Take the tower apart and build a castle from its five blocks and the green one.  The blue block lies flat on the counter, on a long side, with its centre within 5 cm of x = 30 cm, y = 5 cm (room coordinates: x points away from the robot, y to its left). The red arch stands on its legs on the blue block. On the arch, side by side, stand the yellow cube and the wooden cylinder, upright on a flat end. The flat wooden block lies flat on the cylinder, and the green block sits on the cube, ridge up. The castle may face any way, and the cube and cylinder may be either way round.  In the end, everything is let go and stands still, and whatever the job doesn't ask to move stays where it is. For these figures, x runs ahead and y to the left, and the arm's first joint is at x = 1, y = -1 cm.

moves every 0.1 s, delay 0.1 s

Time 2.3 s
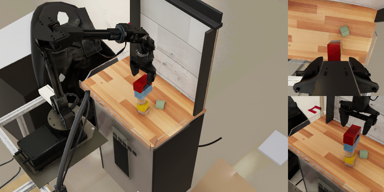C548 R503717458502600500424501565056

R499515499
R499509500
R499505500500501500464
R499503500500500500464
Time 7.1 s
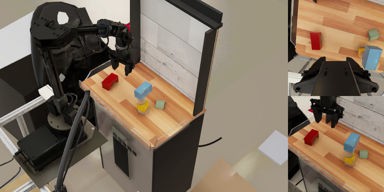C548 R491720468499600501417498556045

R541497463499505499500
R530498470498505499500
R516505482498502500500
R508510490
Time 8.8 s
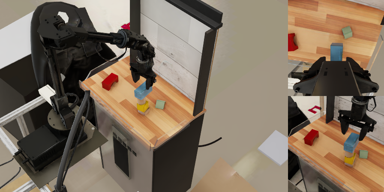C548 R503722458501600501420500560045

hold
R500506499
R501510499
R500516499
R500518499
R499514498
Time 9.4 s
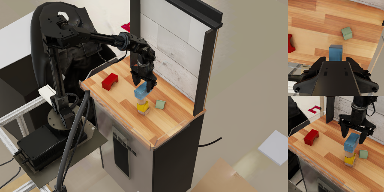C548 R504727458502600501420501560045

R499509499
R500504500500500500475
R499503499500500501475
R499502500500500501486
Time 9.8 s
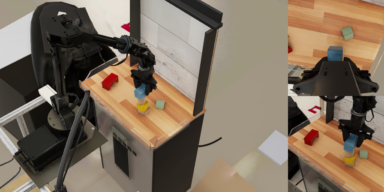C548 R504730457501600501420501560029

R499501500500501500492
R499493500500501500492
R499486500500501501492
R496486507
R492488515500500499490
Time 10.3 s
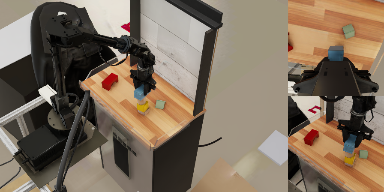C548 R503729457499600499420499560029

R485491530501498499490
R477494543501496499490
R473503549501495500490
R472513549500494500490
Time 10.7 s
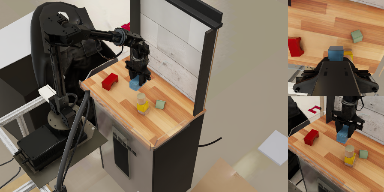C548 R497727469501600500419501559029

R477525537500495501490
R483532527500496501490
R490533514
R493533506
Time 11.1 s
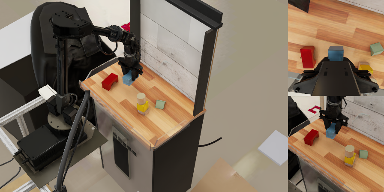C548 R492738480502600500416501554029

R495526502
R495521501
R495513502
R496508503
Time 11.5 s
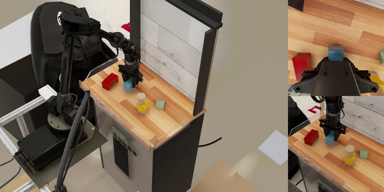C548 R492746480502600500416501554029

R496503503
R496501503
R496499504
R496500504
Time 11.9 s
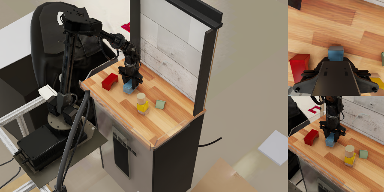C548 R492747480501600499416501554029

R496500504
R497499503
R498499502
R499499502
R499500501
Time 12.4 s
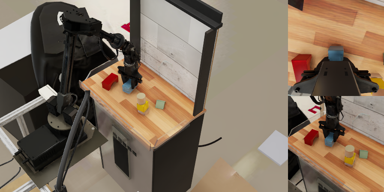C548 R492747481501600500416501555029

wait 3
R499502500
R499504500
R499504500
R499504499
